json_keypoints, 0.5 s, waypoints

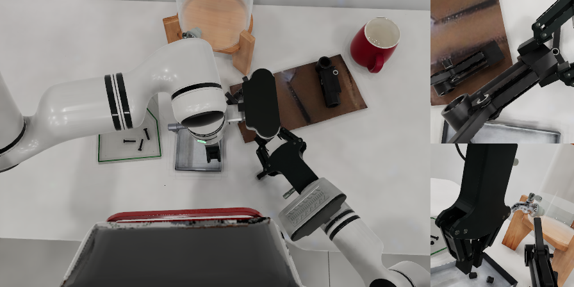R 328 -118 106, 81 46 -37, 58 -74 35, 30. L 319 -15 99, 11 -6 -99, -99 -7 -11, 10. Camera 105 -15 796, 29 0 -96, -1 -100 0
{"right": {"points": [230.6, -172.9, 150.2, 313.4, -99.7, 97.1, 342.1, -136.5, 114.6]}, "left": {"points": [305.8, -7.9, 218.4, 304.1, -16.0, 97.7, 334.1, -13.7, 100.9]}}

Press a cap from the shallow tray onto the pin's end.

{"right": {"points": [240.5, -169.0, 149.3, 331.9, -106.9, 101.6, 343.4, -121.7, 108.6]}, "left": {"points": [306.3, -18.7, 274.9, 315.9, -33.8, 155.8, 334.9, -28.1, 158.3]}}
